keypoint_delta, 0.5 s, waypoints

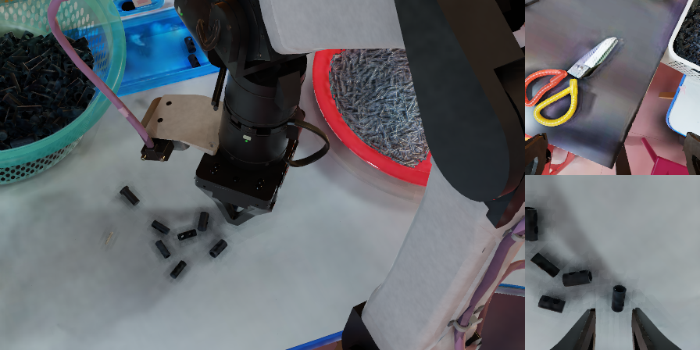R 93 743 456, 2 100 -4, 32 4 95, 23. L -329 453 60, -35 88 32, 66 -1 75, 90. Camera 765, 13 83 54, 99 -15 0

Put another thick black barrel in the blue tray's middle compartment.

R499508501495501505495498514 L500500500
